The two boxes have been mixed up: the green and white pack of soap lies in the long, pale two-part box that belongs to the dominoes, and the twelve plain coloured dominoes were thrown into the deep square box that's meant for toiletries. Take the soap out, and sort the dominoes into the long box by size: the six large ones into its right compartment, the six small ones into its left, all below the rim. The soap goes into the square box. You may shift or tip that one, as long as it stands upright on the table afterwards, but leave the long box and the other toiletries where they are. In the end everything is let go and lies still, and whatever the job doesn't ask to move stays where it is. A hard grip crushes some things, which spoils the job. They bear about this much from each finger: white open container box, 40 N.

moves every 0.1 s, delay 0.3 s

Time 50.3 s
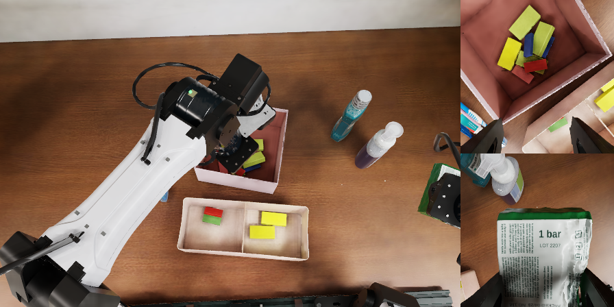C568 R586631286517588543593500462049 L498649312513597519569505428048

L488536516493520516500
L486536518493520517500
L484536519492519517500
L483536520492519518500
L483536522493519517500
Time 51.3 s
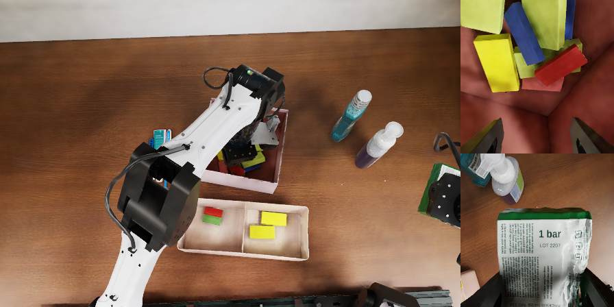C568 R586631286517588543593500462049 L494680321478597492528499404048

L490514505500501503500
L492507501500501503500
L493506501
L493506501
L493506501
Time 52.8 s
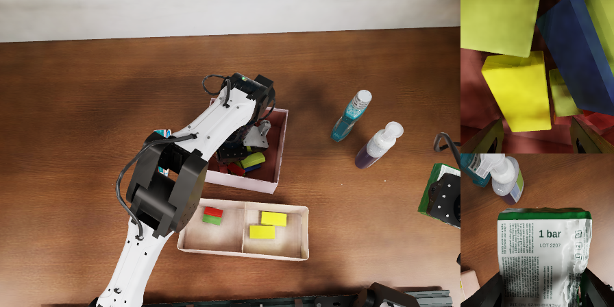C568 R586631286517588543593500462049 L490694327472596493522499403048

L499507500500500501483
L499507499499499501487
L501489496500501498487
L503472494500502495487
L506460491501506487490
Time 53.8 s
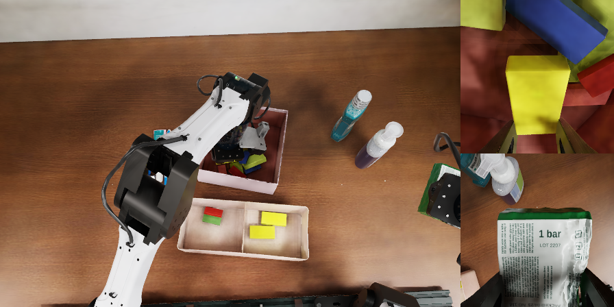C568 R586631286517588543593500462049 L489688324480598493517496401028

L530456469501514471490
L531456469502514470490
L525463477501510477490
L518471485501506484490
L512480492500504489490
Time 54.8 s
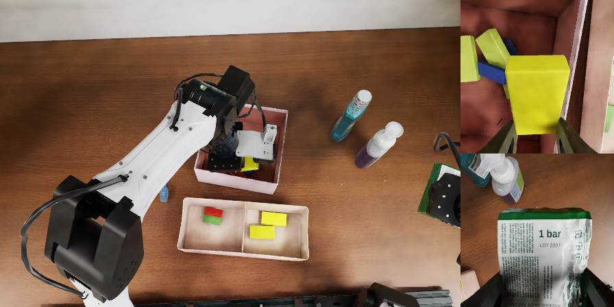C568 R586631286517588543593500462049 L500670312523597495495496400028

L503495499
hold
hold
hold
hold
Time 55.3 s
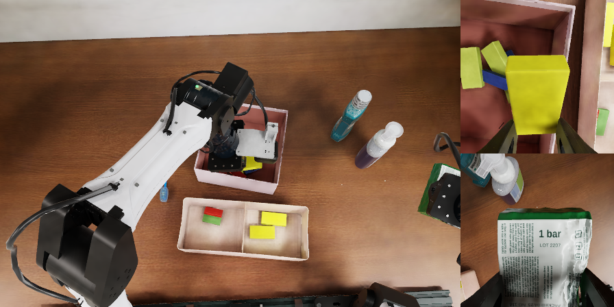C568 R586631286517588543593500462049 L501665311528596496494498400028

L506500489501500501490
L513501477501501502490
L517503468500500504490
L520505464500500505490
L518509466501498505490
L516511467501497506490
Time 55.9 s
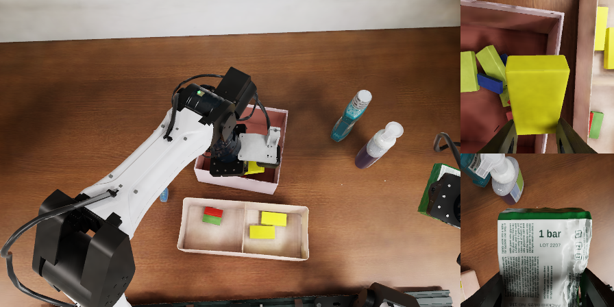C568 R586631286517588543593500462049 L504665308529596496493498400028

L515512468501497506490
L515514469501497506490
L514517470501497506490
L514519471501496506490
L513522473501496505490
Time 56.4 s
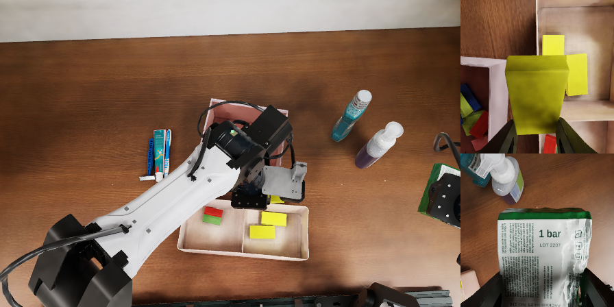C568 R586631286517588543593500462049 L513667293525597496490498401028

L513525475502496505490
L510530479501496505490
L509535483501497505490
L504542490500497505490
L500549494499497506490
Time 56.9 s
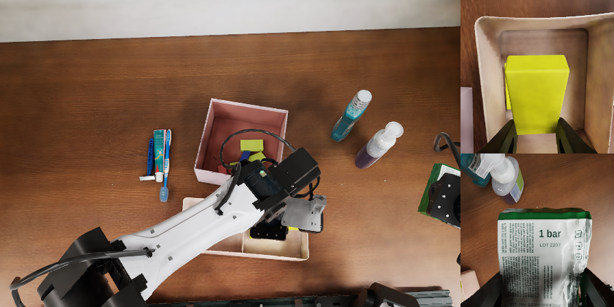C568 R586631286517588543593500462049 L521674281523597497490499401028

L494541496499497508490
L492528496499498508490
L495517498500499506490
L496515498500499505490
L496515498500499505490
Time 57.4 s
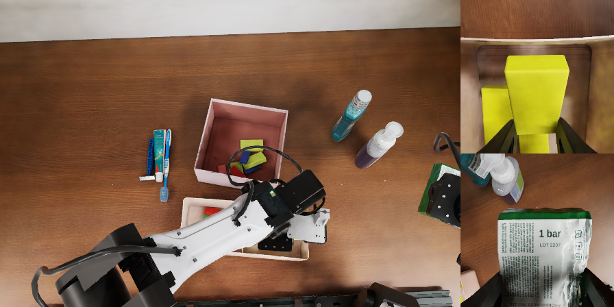C568 R586631286517588543593500462049 L524685278523597498492500400028

L496516498500499505490
L496514498500500504514
L496509499500500503513
L497481506501498501509
L498455511501496499500
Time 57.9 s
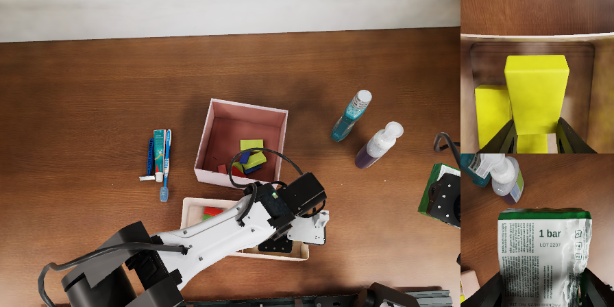C568 R586631286517588543593500462049 L524687277521598498493499400029

L499445521502489493500
L504440532506482485500
L499445539506477483500
L495452540505476483500
L496456540504476483500
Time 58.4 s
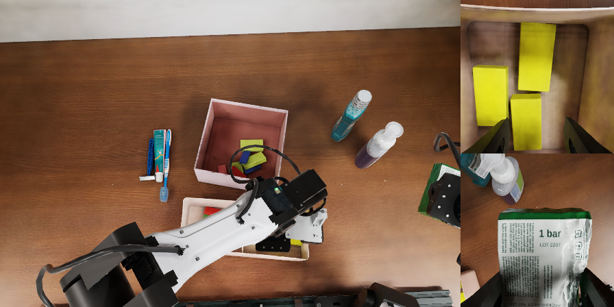C568 R586631286517588543593500462049 L521684277515599496495497400039

L495456540504476483500
L494456539503476483511
L494454540504476483511
L493447548504484486519
L491440556504491489514
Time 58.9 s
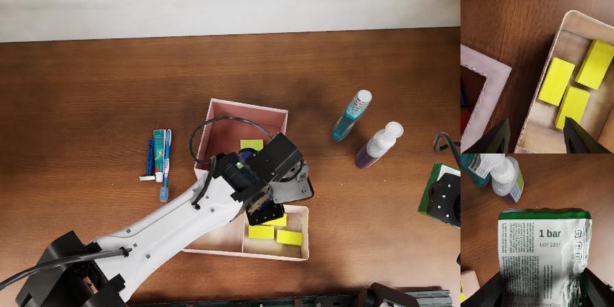C568 R586631286517588543593500462049 L516670293530595511529502404042

L489438562503497492513
L487449561502501495507
L494468540502504496500
L500480520503505495500
L502486504502505496500
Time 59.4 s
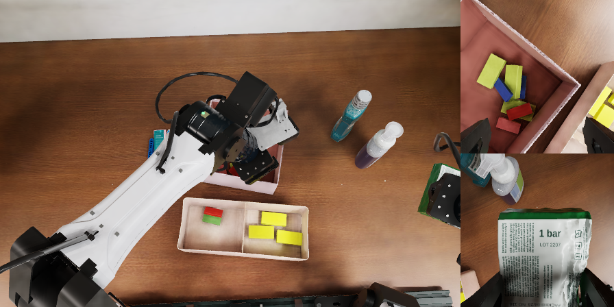C568 R586631286517588543593500462049 L511653314536591520549500413068

L503488501501504497500
L503488502501503497500
L503488503501502497500
L503491502501502497500
L501496501
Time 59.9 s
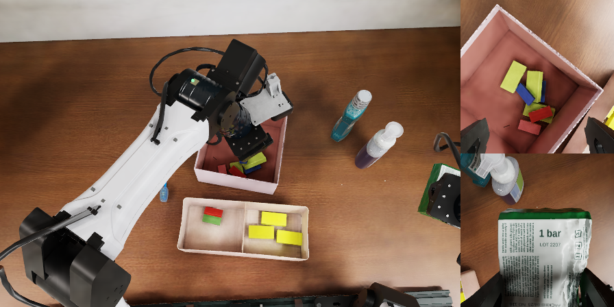C568 R586631286517588543593500462049 L509649321537591520547500412069

hold
L498499502
L498499502
hold
hold
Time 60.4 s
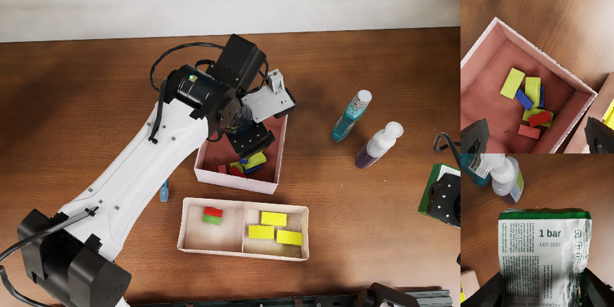C568 R586631286517588543593500462049 L510646321540589520545499411069

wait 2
L489501509500492500500
L477501518500484500500
L470506524500477500500
L468510527501473501500
L472523521499472502500
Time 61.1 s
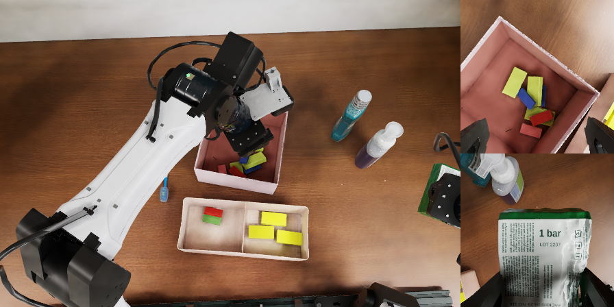C568 R586631286517588543593500462049 L508646323540589521548499412069

L476532518498471502500
L484540513498471502500
L489544509498470502500
L495549504497469503500
L500551501496469503500
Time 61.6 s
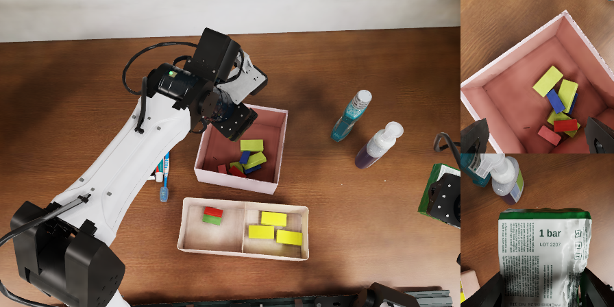C568 R586631286517588543593500462049 L500651334533588534572500430069

L507551497497469503500
L508549496498469503500
L508547495498468503500
L508546495499468503500
L510545494500474502500
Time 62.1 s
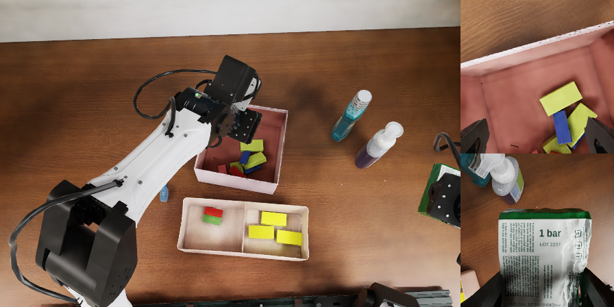C568 R586631286517588543593500462049 L502667338521588542591499459069

L511542495501481502500
L509541494502488502500
L507542493501492503500
L500532492500495504500
L496521491500496504500
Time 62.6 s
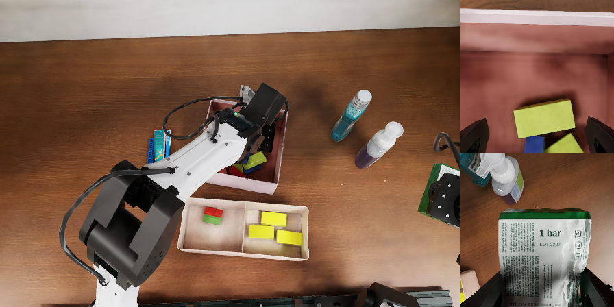C568 R586631286517588543593500462049 L509683338508589544599498485069

L495511493501497504500
L496507494501498503500
L496508493501498503500
L497508493501498503500
L497506494500499503500
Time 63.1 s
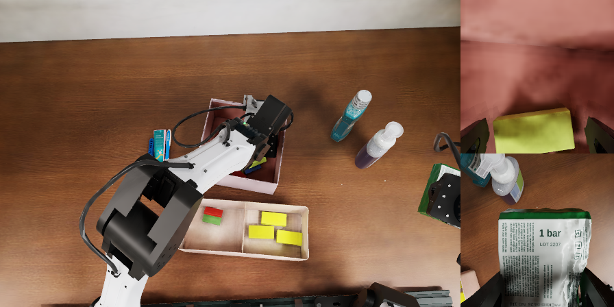C568 R586631286517588543593500462049 L510691337506589545599498489069

L498503497
L498506499
L498510499
L499510499
L499510499
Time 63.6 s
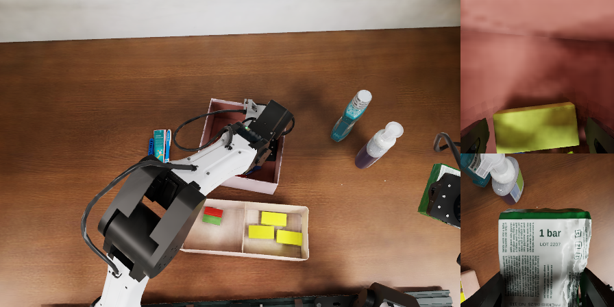C568 R586631286517588543593500462049 L510693336504589545600501490069

L500507499500500500474
L500504499500500500474
L500503499499500500485
L500504499499500500485
L499480502498500500485
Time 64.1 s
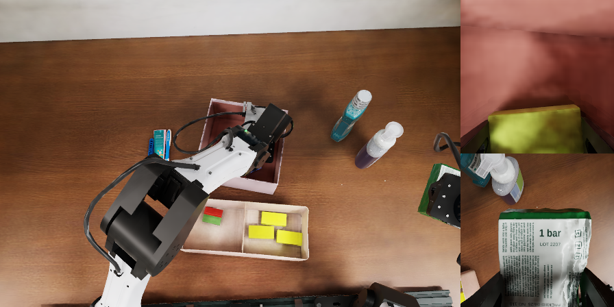C568 R586631286517588543593500462049 L509695336503589546600501491059

L499456505
L505438493496500500490
L515424482497500496490
L519432490502499492490
L525433483503499490490
